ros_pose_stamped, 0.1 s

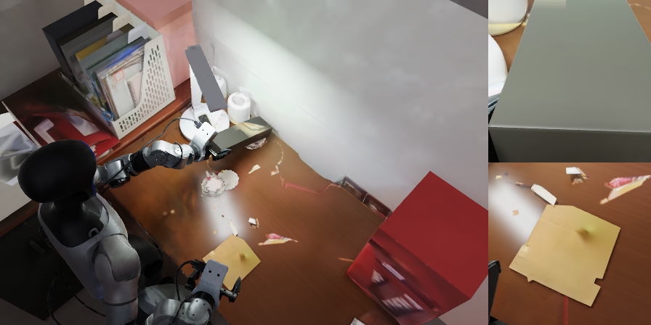R 160 -277 185, 74 34 -58, 38 -92 -6, 82. L 448 45 112, 88 -3 -48, -3 -100 -1, 69. Camera -19 -541 1154, 38 39 -84, 71 -70 0
right_pose: {position: {x: 0.1597, y: -0.2771, z: 0.1845}, orientation: {x: -0.874, y: -0.158, z: -0.445, w: 0.117}}
right_gripper: {position: 0.0822}
left_pose: {position: {x: 0.4484, y: 0.0449, z: 0.1120}, orientation: {x: 0.860, y: -0.016, z: 0.510, w: 0.006}}
left_gripper: {position: 0.0692}

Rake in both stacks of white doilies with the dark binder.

right_pose: {position: {x: 0.1597, y: -0.2772, z: 0.1845}, orientation: {x: -0.874, y: -0.158, z: -0.445, w: 0.116}}
left_pose: {position: {x: 0.4381, y: 0.0463, z: 0.1144}, orientation: {x: 0.868, y: -0.014, z: 0.497, w: 0.008}}
left_gripper: {position: 0.0594}
